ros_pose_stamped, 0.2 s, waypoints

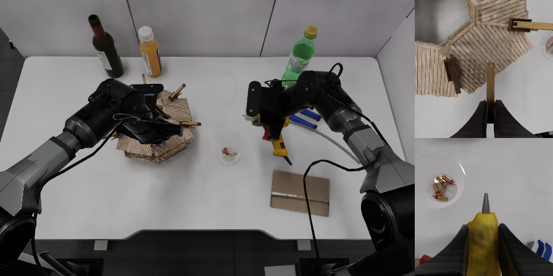R 370 -135 170, 18 37 -91, 98 -11 16, 23. L 300 105 182, 9 -17 -98, -9 -98 16, 6. Camera -5 -8 859, 42 0 -91, 1 -100 0
right_pose: {position: {x: 0.3702, y: -0.1349, z: 0.1699}, orientation: {x: -0.717, y: -0.665, z: -0.196, w: 0.074}}
right_gripper: {position: 0.0229}
left_pose: {position: {x: 0.2995, y: 0.1047, z: 0.1822}, orientation: {x: 0.995, y: -0.040, z: 0.050, w: 0.082}}
left_gripper: {position: 0.0057}

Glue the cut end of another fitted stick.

right_pose: {position: {x: 0.3705, y: -0.1346, z: 0.1702}, orientation: {x: -0.719, y: -0.661, z: -0.203, w: 0.074}}
right_gripper: {position: 0.0000}
left_pose: {position: {x: 0.3012, y: 0.1328, z: 0.1782}, orientation: {x: 0.995, y: 0.075, z: 0.062, w: 0.030}}
left_gripper: {position: 0.0000}
